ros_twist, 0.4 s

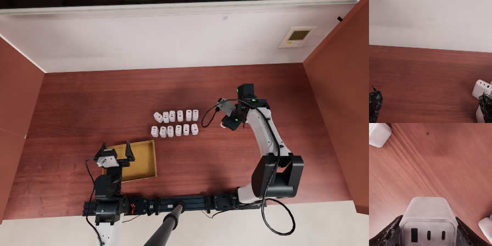R 348 -232 134, 18 19 -96, 75 -66 1, 43. L 243 253 187, 99 5 -10, 5 -100 2, 93. Camera 49 -18 915, 36 -2 -93, -5 -100 0

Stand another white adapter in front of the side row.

right_twist: {linear: {x: 0.011, y: -0.223, z: -0.019}, angular: {x: 0.02, y: 0.02, z: -1.54}}
right_gripper: {position: 0.030}
left_twist: {linear: {x: 0.000, y: 0.000, z: 0.000}, angular: {x: 0.00, y: 0.00, z: 0.00}}
left_gripper: {position: 0.093}
